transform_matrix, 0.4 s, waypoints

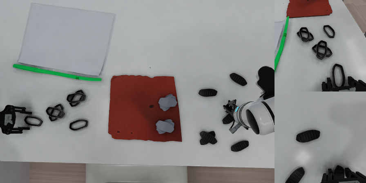R 288 -361 13, 0 0 -100, -71 -71 0, 32. L 254 297 18, -5 -56 -83, -100 9 0, 44. Camera 282 -191 843, 9 14 -99, 3 -99 -14
right matrix: 0.706 -0.708 0.001 0.288 -0.708 -0.706 -0.005 -0.361 0.004 0.003 -1.000 0.013; gripper: 0.032
left matrix: -0.072 -0.996 -0.046 0.254 -0.826 0.085 -0.557 0.297 0.559 -0.002 -0.829 0.018; gripper: 0.044

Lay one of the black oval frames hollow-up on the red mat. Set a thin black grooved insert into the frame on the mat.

right matrix: 0.705 -0.709 0.000 0.288 -0.709 -0.705 -0.004 -0.361 0.002 0.003 -1.000 0.013
left matrix: -0.067 -0.996 -0.052 0.253 -0.830 0.085 -0.551 0.297 0.554 0.007 -0.833 0.018; gripper: 0.021
